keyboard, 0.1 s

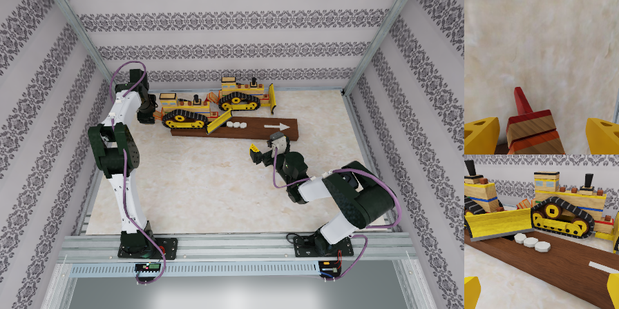R 114 717 461, -45 10 89, 89 -1 45, 93. L -368 752 640, -16 90 40, -1 -41 91, 63. Camera 848, -1 87 49, 100 1 0

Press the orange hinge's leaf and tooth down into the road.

R> x1 L> r1 w1 e1 l4
